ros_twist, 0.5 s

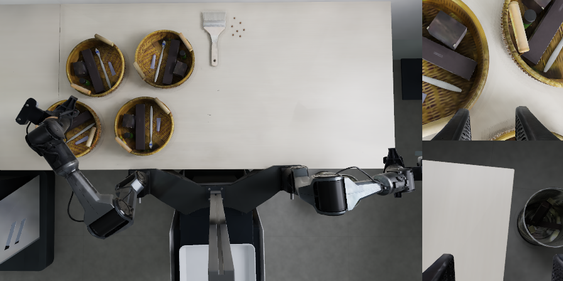R 28 -629 162, 6 -46 -88, -100 -8 -3, 56. L 240 469 287, 37 27 -89, 79 -60 15, 26. Camera 110 2 1146, 4 1 -100, -3 -100 -1

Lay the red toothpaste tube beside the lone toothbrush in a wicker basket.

right_twist: {linear: {x: 0.000, y: 0.000, z: 0.000}, angular: {x: 0.00, y: 0.00, z: 0.00}}
right_gripper: {position: 0.056}
left_twist: {linear: {x: -0.001, y: 0.000, z: 0.000}, angular: {x: 0.00, y: 0.00, z: 0.00}}
left_gripper: {position: 0.027}
